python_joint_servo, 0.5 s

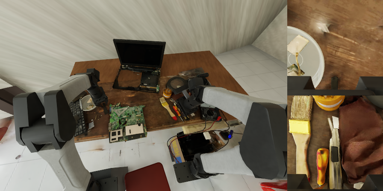R joints -11 91 51 -36 -6 -27, 261 -283 15, 24 6 -97, 28 -96 1, 33. L joints -3 123 93 -49 -5 -23, 410 203 13, 18 7 -98, 35 -94 0, 26. Camera 55 3 587, 56 -9 -82, -17 -99 -1
right.servo_j([-0.194, 1.594, 0.882, -0.636, -0.105, -0.468])
right.gripper.move(0.033)
left.servo_j([-0.057, 2.149, 1.618, -0.855, -0.082, -0.409])
left.gripper.move(0.026)

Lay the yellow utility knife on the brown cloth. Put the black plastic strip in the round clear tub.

right.servo_j([-0.195, 1.590, 0.888, -0.645, -0.105, -0.465])
right.gripper.move(0.000)
left.servo_j([-0.057, 2.149, 1.617, -0.847, -0.080, -0.408])
left.gripper.move(0.000)
